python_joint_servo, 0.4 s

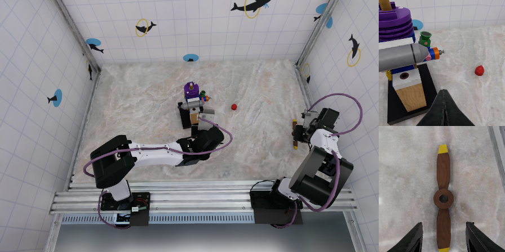R joints -32 76 39 -25 -10 -20, 269 -447 68, 49 -11 -86, -20 -98 1, 40. L joints -68 98 56 10 -55 -27, 289 -35 178, 95 -14 -29, -15 -99 1, 0. Camera -174 2 945, 49 4 -87, 0 -100 -4
right.servo_j([-0.562, 1.328, 0.687, -0.435, -0.180, -0.345])
right.gripper.move(0.040)
left.servo_j([-1.191, 1.702, 0.980, 0.183, -0.955, -0.469])
left.gripper.move(0.000)

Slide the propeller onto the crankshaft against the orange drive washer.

right.servo_j([-0.558, 1.383, 0.677, -0.353, -0.186, -0.337])
